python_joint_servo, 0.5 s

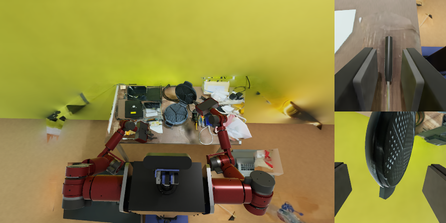R joints 144 -105 86 52 20 -42 -30, 685 -229 217, 80 49 -35, -54 84 -5, 66. L joints -113 -97 120 -71 -41 75 63, 451 134 33, 0 -65 -76, -100 0 1, 20. Camera -125 0 1342, 53 1 -85, 2 -100 0
right.servo_j([2.518, -1.832, 1.509, 0.905, 0.354, -0.738, -0.527])
right.gripper.move(0.066)
left.servo_j([-1.966, -1.698, 2.086, -1.246, -0.708, 1.307, 1.094])
left.gripper.move(0.020)

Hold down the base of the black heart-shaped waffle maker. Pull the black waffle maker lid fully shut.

right.servo_j([2.651, -1.866, 1.543, 0.605, 0.341, -0.558, -0.506])
left.servo_j([-1.833, -1.815, 2.076, -1.485, -0.461, 1.144, 0.773])
